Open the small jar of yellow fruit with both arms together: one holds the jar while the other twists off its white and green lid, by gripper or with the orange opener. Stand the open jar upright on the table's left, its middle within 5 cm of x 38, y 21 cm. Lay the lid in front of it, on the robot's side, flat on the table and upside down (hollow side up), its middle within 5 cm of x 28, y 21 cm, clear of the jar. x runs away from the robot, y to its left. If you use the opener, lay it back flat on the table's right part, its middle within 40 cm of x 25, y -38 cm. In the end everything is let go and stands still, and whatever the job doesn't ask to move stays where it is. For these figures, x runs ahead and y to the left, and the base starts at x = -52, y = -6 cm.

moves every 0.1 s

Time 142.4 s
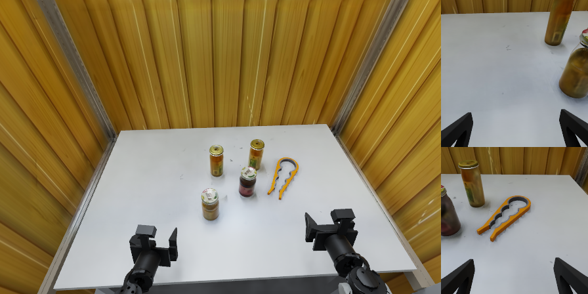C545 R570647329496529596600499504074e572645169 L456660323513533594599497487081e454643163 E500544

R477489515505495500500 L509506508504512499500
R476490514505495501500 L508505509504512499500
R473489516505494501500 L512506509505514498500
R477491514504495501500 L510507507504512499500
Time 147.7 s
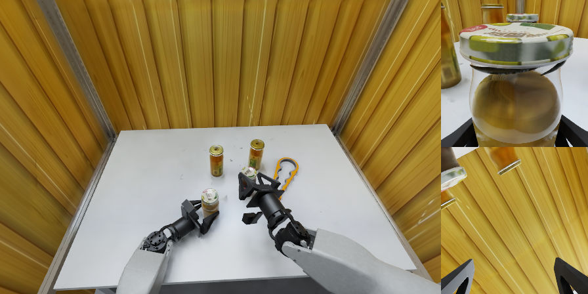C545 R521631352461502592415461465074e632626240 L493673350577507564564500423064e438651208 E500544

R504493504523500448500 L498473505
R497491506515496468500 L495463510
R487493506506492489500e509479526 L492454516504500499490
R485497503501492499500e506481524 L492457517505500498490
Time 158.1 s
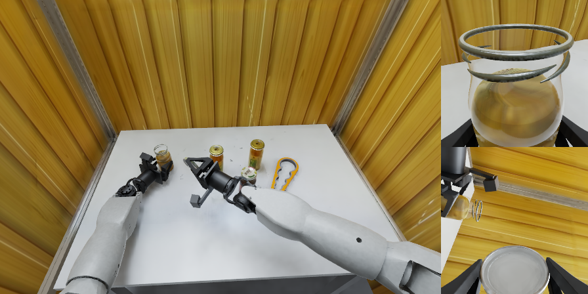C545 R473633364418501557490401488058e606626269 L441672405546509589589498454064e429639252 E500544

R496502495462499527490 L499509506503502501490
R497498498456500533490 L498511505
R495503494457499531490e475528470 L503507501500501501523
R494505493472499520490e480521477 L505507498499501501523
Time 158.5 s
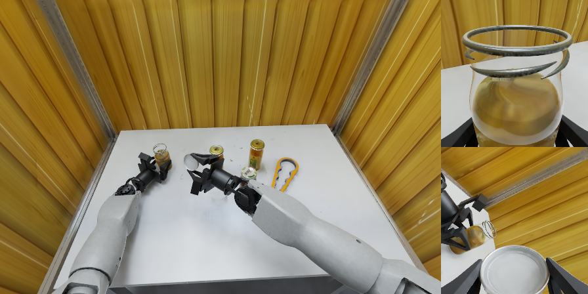C545 R474631365418500558528413540058e600634261 L439673407546506589589500454073e430637256 E500544

R493507491470499521490 L504506497499501501521
R494505493461499527490 L504507497
R499497500456501532490 L504508496
R496501496454500532490 L504508496
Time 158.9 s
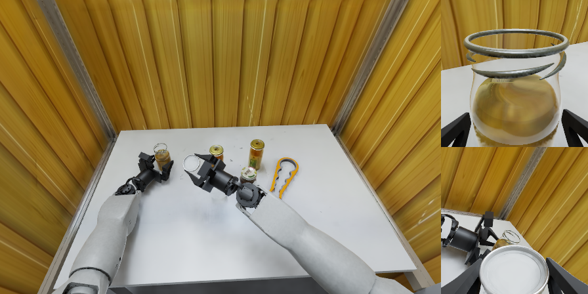C545 R474632365418500557553460575058e591641253 L439673407546506589589500454085e430637255 E500544

R493503494453500532490 L503507497
R486513495470501518490e464515478 L496502486
R479521497489501503490e472508491 L488498473
R478523499496500496490 L483499463
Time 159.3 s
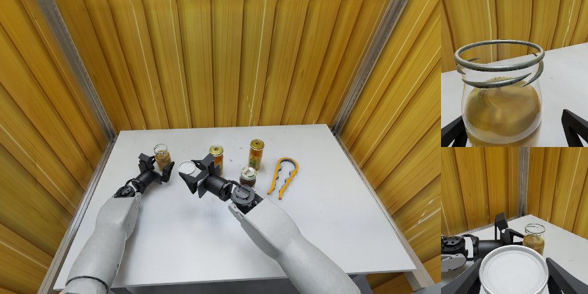C545 R469637363418504557557499582058e580646246 L440670402547505588588500453085e428639249 E500544

R484519504496501496490 L475503460498498501500
R487514506497501496490 L477502464498497501500
R489514507498502496490 L484498465498495501500
R487515506498502496490 L487495464497493501500
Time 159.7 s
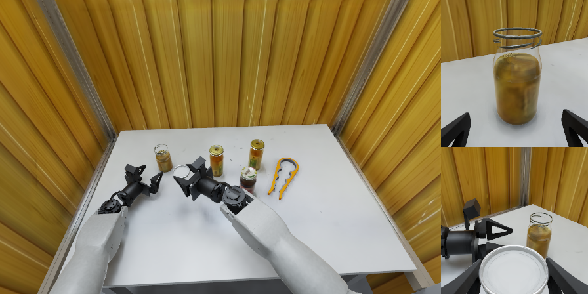C545 R465643364419510558558499581058e576645247 L431670390543508590590500457085e422642235 E500544

R487517504497501496490 L490493465497492501500
R484516503497501497490 L490497463496492501500
R484514505497501497490 L488498462496492501500
R486514505497501496490 L488496464497492501500
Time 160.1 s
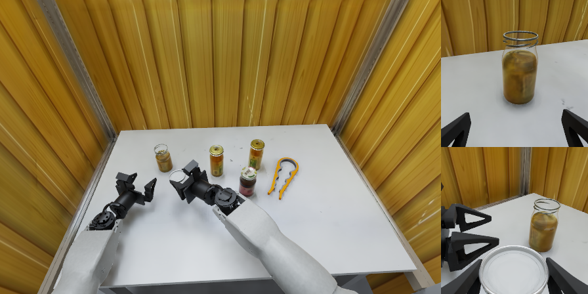C545 R459651366421517559559500580058e571645249 L427666376531511595595499469085e419644217 E500544

R486515505498501496490 L489495464497492501500e503503459
R486515506498501496490 L490496463496492501500
R486515506498501497490 L490495465497492501500
R485515507498501497490 L493497464496492500500
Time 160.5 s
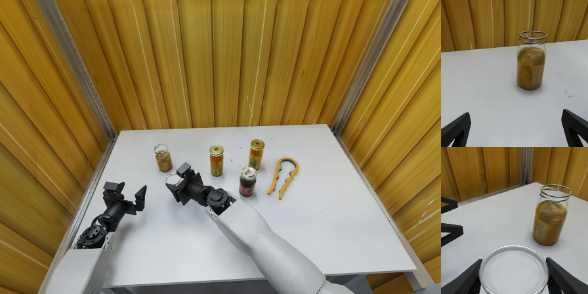C545 R455658368422523559560500580058e566644252 L421662363519515597598499481085e420645202 E500544

R484516509498501497490 L491497463496491500500
R484515509498501496490 L490495465497492501500
R481517512497501496490 L492496468497493501500
R478521515497500496490 L492497470497493501500
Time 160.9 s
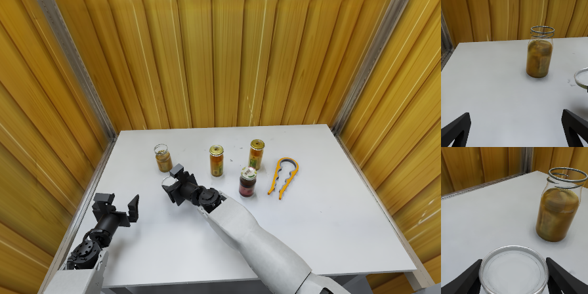C545 R450665370424528559561499579058e561642255 L418659352509519598600499491085e422644190 E500544

R482516512498500497490 L494498479498495500500
R482513511499500498490 L499501490
R482513512498500498490 L500503497
R484517513498500497490
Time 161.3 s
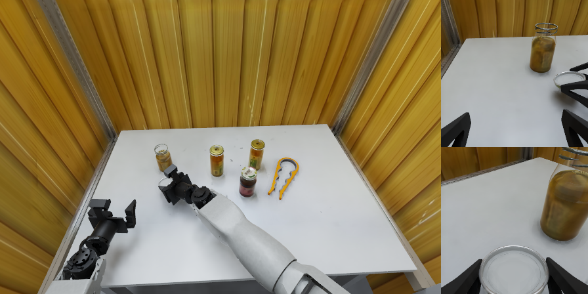C545 R443674376426534558562500579058e552638261 L417659346505520598600499495085e423643185 E500544

R487506508e491490515
R489504505500500499490e494491514
R492505507
R496508510499501498490
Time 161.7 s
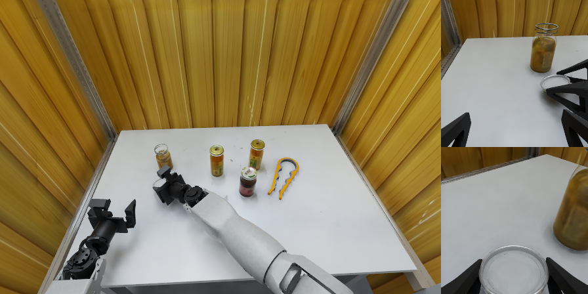C545 R438677377426536557560499580058e547635265 L416659346505520598600499495085e423643185 E500544

R495507507
R495503504
R496503502
R495504501e500495507
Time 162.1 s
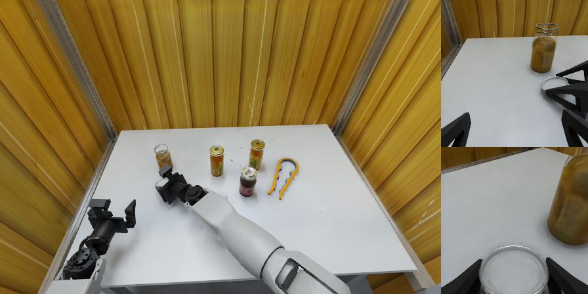C545 R438680379427537557561499579058e546633267 L416659346505520598600499495085e423643185 E500544

R496506501e501495508
R500505503
R503501505
R502501503
